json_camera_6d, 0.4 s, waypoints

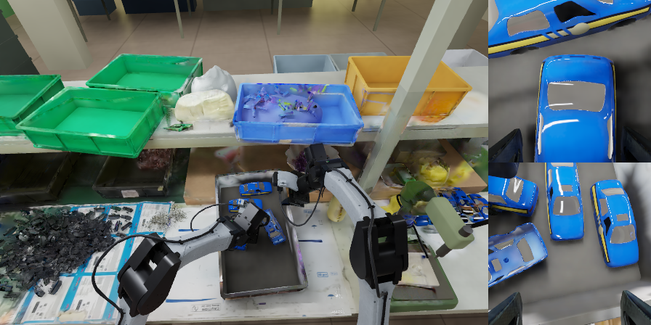R 138 111 896, -56 38 74, 4 -88 48, 67. L -5 239 930, 4 14 99, 98 18 -6, 67. Camera 890, -3 -70 -71
{"right": {"position": [0.138, 0.111, 0.896], "rotation": [-0.828, -0.299, -0.474, 0.041, -0.875, 0.482], "gripper": 0.067}, "left": {"position": [-0.005, 0.239, 0.930], "rotation": [0.191, -0.972, 0.133, 0.981, 0.184, -0.064], "gripper": 0.067}}

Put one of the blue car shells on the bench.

{"right": {"position": [0.138, 0.111, 0.896], "rotation": [-0.828, -0.299, -0.474, 0.041, -0.875, 0.482], "gripper": 0.066}, "left": {"position": [-0.004, 0.239, 0.930], "rotation": [0.191, -0.972, 0.135, 0.981, 0.183, -0.068], "gripper": 0.026}}
